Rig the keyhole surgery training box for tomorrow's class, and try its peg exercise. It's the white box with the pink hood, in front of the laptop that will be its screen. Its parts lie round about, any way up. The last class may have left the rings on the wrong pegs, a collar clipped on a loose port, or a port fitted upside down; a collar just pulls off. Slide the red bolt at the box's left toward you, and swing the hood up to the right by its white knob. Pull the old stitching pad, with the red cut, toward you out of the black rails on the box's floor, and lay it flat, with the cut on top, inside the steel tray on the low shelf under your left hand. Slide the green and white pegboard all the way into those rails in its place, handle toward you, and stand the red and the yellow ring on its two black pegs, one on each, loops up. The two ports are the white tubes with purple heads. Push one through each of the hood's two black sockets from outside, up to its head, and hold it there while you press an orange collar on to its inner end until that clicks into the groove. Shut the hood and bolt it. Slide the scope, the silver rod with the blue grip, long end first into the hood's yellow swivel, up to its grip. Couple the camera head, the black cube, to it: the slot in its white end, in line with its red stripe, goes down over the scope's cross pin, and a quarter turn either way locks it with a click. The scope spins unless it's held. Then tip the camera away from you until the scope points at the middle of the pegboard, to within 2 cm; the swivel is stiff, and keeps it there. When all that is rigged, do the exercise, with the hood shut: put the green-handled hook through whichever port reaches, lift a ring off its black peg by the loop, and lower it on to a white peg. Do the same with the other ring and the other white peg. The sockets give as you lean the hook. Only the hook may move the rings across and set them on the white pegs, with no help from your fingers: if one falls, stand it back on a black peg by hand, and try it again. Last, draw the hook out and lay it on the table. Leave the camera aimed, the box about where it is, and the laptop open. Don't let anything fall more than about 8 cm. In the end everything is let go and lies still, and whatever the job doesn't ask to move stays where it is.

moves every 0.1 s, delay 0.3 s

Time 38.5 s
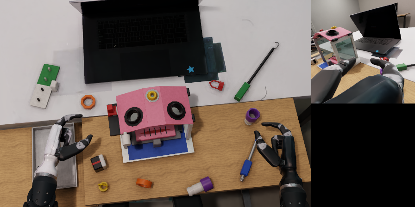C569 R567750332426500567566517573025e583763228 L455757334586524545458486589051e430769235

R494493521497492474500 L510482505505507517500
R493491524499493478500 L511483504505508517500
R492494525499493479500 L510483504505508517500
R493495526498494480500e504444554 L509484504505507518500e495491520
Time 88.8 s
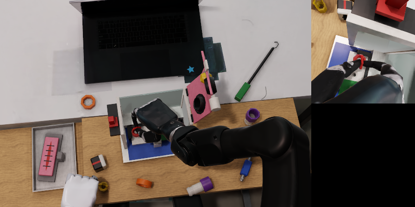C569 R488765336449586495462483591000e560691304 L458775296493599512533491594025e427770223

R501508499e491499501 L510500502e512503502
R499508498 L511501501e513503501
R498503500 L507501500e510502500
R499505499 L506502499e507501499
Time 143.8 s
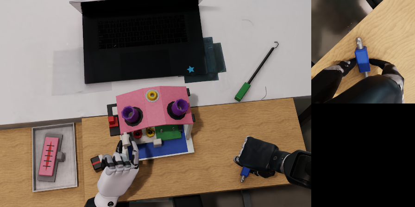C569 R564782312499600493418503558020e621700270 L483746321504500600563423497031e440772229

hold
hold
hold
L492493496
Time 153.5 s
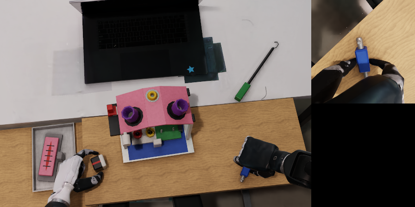C569 R564782312499600493419503558019e621700270 L462779314577558528475487596041e457773221

L500499500500500500469
hold
hold
hold
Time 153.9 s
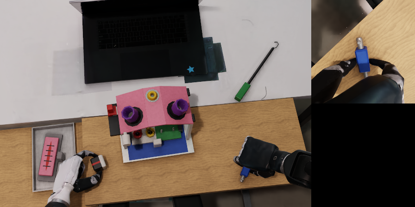C569 R564782312499600493419503558019e621700270 L462780314576558529475486596035e456773221

hold
R497485501503501503490
R494470503505502507490
R491466506508503512490
R489469511511505515490
R487473510511506517490 L502486499503499502490
R486478506510505517490 L504472499506499505490
R486479507510505516490 L509467498511499509490
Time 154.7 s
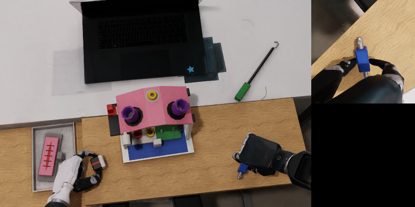C569 R560772314487599501420489560019e623698267 L461780314576558529474486596035e456773221

R484479507509505516490 L514469498513499512490
R483479507509505517490 L517472496514499512490e507499487
R483479507510505517490 L517473496515499512490e503499485
R482480506510505517490 L516476494514499513490
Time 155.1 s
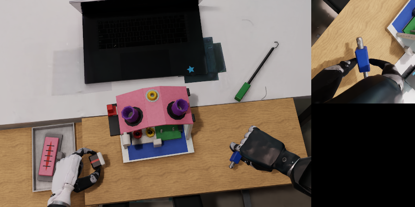C569 R554763318465592518431462561019e625700263 L462770314569562536474474593035e458773220

R481480506509505518490 L515475494513499513490
R480480507509504518490 L517474494514500512490
R480479507510504517490 L517473495515501511490e495500491
R480479507510505518490e489533496 L517475495514501511490e489501493
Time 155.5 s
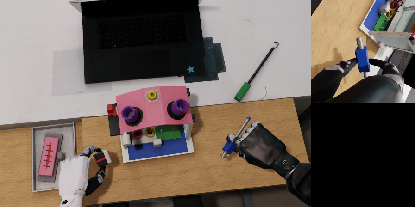C569 R548753322448578535447438558019e625706261 L467760313555565551478452585035e460773215

R481479508510505518490e486537496 L515476495514501513490
R481480507510505518490 L515475495514501513490
R481480507510505518490 L516475495515501512490
R480479508510504518490 L516474496515501512490e491501502
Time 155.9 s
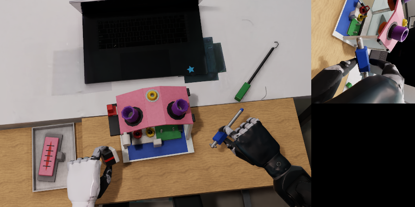C569 R541744326434557549468420550019e621716261 L472749312544562565488432572035e460772212

R479478509510504518490 L516476497514502512490e488502506
R480478509510505518490e466543498 L515474499515502512490
R479477509510505518490e461545496 L516473501516502512490
R480480508509505519490 L518475504515503512490
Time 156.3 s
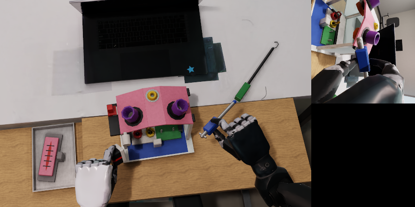C569 R534735329427533560491408539019e613729261 L477739310533554577501418557035e459773212

R480479508510504519490 L518476507515503513490e486501525
R479477509511504518490 L518476510516503513490e485501529
R479476509511504518490e444531502 L518476511516502513490
R478474509511504518490e438529501 L518478513515502513490
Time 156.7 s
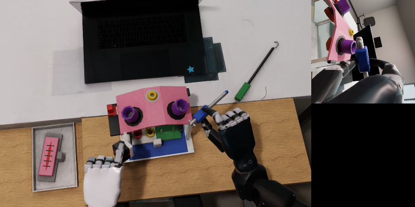C569 R528726333428506569516404525019e599743261 L483729311526542587516409539035e456773217

R481476509510505520490 L519478514515504513490
R478479505509504518490 L518478515516504513490
R474477502509503516490 L518478515516504513490
R482482500506501510490e457507500 L518481514514504512490
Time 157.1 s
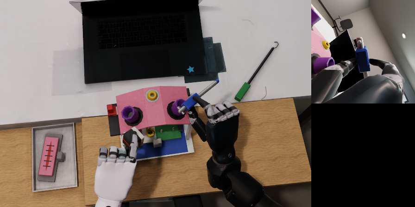C569 R521717337434479572538408508019e580753264 L489720315523527594533407519035e452773228

R491491500501500504490e475507494 L516483512512503511490
R500498501 L513487510510502509490
R502501500 L509492505506502506490
L508495505504501504490
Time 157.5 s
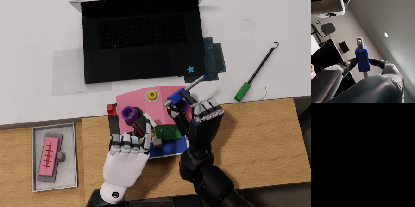C569 R513710338442461571553415497019e563756265 L495713321524512596548412499035e448771240

Re487506491 L508495505504501504490
Re484507489 L508495506504501504490e496495513
R503501501 L507495505504501504490
L506496505504501503490
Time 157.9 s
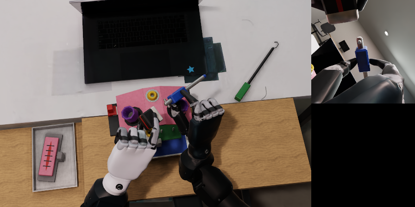C569 R514710338442462572552415497019e561757264 L498710323524505597554416491035e446769247

L506495505504501503490
Re486504492 L506496505504500503490
Re486504492 L504497502503500502490
L503499501
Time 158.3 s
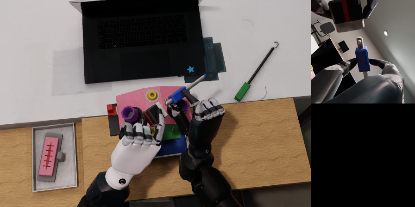C569 R514710338443461572554416497019e558758262 L500708325526502597557419487035e445767251

L502499500
hold
hold
hold
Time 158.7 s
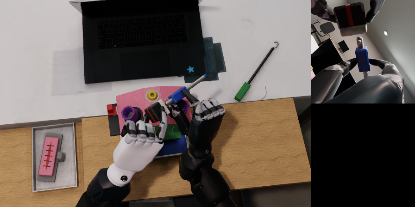C569 R514710338443461572554416497019e555759260 L501708326526500597559421485035e445766253

hold
hold
hold
L501500503499500501490
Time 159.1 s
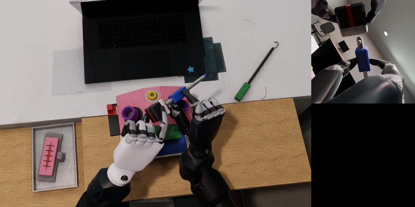C569 R514710338443461572554416497019e555759260 L501708326526500597559421484035e445766253

L501500506
L503500506
L506500504
L506501504
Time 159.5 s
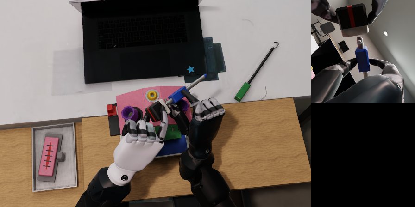C569 R514710338443461572553416497019e555759260 L501707327526500597559421484035e445766253

L506501504
L506503505
L506503505
L504502504
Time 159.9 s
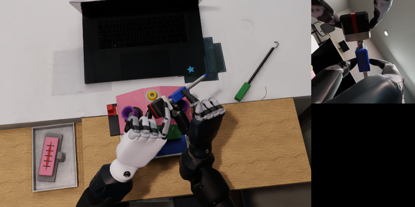C569 R514710338443462572553415497019e554759260 L503708328526500597560421484035e446765255

L503501504
L504502505
L504502504
L502501502
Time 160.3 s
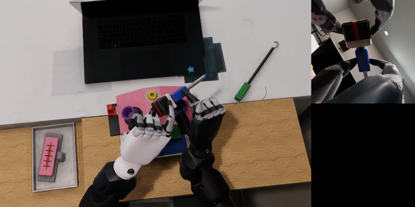C569 R515710338443462573553415497019e554759260 L505708330526501597560421484035e448765256

hold
hold
hold
R499500500495498495490 L500500501505501504490
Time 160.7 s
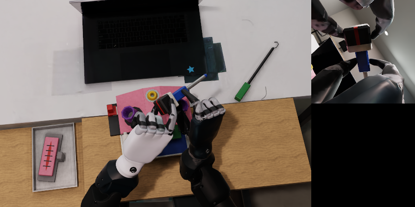C569 R515710338443462573553415498019e555759260 L506709331526501597560421484035e448764257

R499500500489496490490 L500500501510503510490
R501501498487495488490 L500502501512505513490
R502502497488495488490 L502502501513506514490
R502502497488495488490 L502502501513505514490
R502502497487495487490 L501502501513505514490
R502500497487495487490 L501501501513505514490
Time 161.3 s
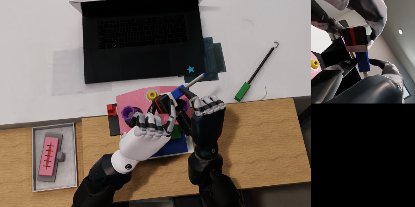C569 R514710339435480573542410513019e561760258 L505708331530490595567431471035e443762260

R501498498488495488490 L500500502513504514490
R501497499488495488490e515493507 L499498502514504513490
R500496499488495487490e512492510 L499497502514504512490
R501495499488495488490 L499497502514504512490
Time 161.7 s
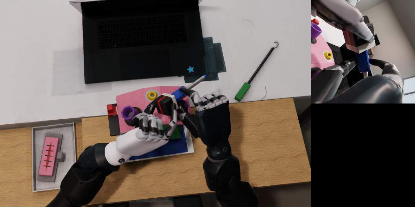C569 R514712338429506570525409534019e571759258 L506709331540480589576452455035e435757266

R500495498489495488490 L499497502514505513490
R500495499494497493490 L499497502508503508490
R500495500e499498504 L499497502502500503490
Re495502500
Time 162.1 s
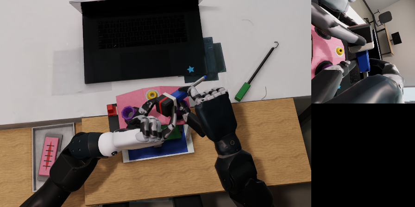C569 R514712338428532562507415552019e576755261 L506709331550471582579476443035e429751272

L499500501
L499501501
L499502501
hold
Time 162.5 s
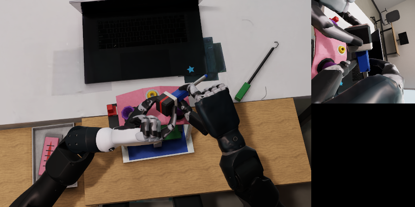C569 R515711338428537559503416555019e578753264 L506708331552469579579482441035e427748275

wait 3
R500499500500499500519
R500499500500499500519
R500500500500500500512
R502501501500501500505
hold
hold
